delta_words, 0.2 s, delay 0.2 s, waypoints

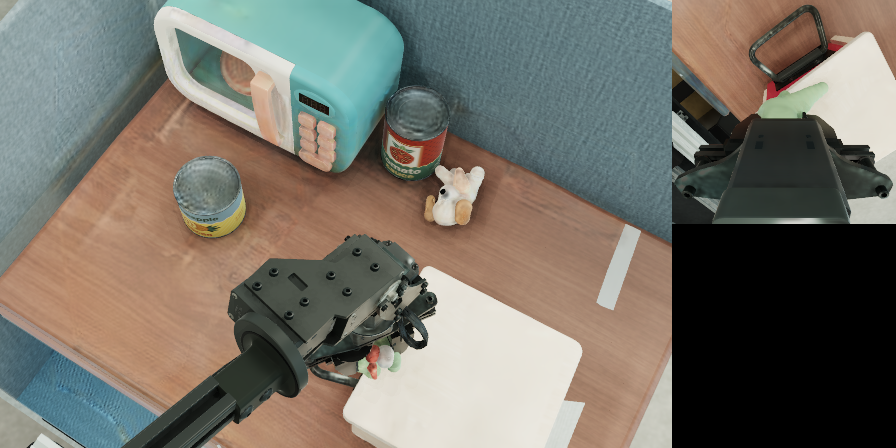R 25 600 189, 6 100 4, 92 -7 39, 31. Camera 765, 0 90 44, 100 0 0

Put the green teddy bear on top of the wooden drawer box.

R right 57 up 9 near 30 cw 10 tipleft 1 close 6
